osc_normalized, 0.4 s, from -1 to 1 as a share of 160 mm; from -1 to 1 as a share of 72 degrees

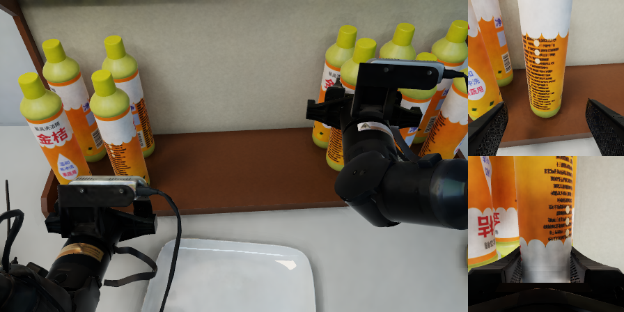R 484 -145 203, 97 -16 -15, 16 99 -1, 46. L 383 209 96, 96 -2 -28, -3 -100 -1, 77. Camera 22 32 550, 69 0 -72, -1 -100 -1

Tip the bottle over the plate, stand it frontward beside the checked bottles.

[-0.016, 0.002, -0.094, -0.001, 0.009, -0.001, 0.99, 0.206, -0.012, 0.002, 0.000, 0.000, 0.000, -0.57]
